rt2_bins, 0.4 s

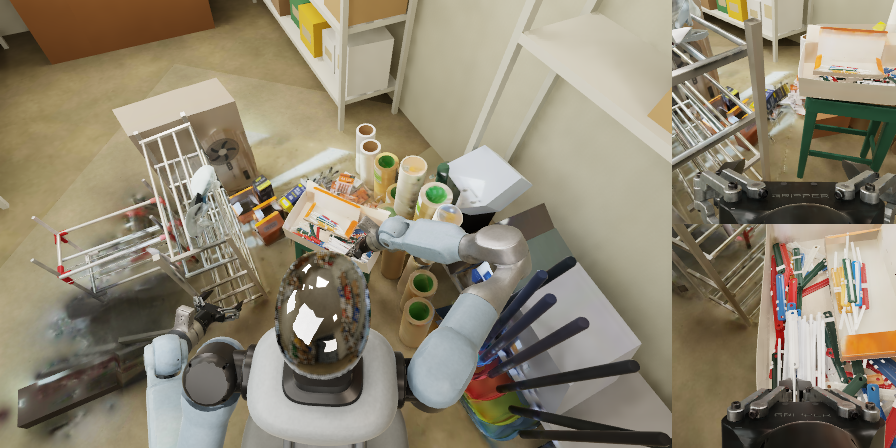R 532 -45 462, 20 46 -86, 88 -47 -4, 6. L 299 322 580, 79 -23 -57, -28 -96 1, 104. Camera -172 -21 1708, 56 2 -83, 5 -100 1

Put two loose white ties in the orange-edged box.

0 129 128 139 128 127 129 255 128 128 128 128 128 128 0
